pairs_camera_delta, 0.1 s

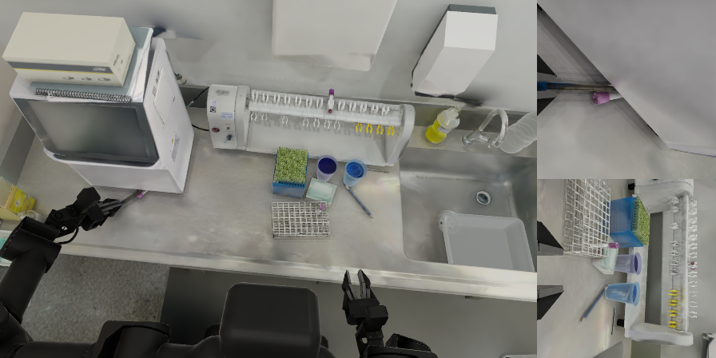R 236 269 1027, -8 -76 64, 100 -6 4, 29. L -492 86 1195, 46 -20 87, 61 78 -15, 9. Camera 1159, 1 -41 -91

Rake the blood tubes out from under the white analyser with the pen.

R: position x=+0 y=+0 z=+0 grip=+1 | L: position x=+16 y=+26 z=-6 rotation rx=-1.5 ry=-0.4 rz=+0.4 grip=-9
